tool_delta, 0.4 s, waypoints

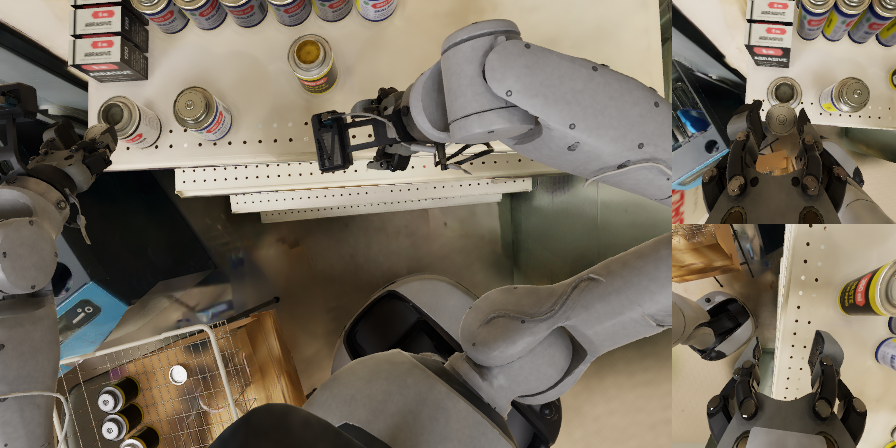R -34 647 155, -51 86 0, -15 -9 98, 68. L -424 587 160, -6 71 70, 100 0 9, 43. Camera 715, -13 99 5, 99 13 0

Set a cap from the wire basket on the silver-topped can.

R500500500500501500499 L502503501498500500457
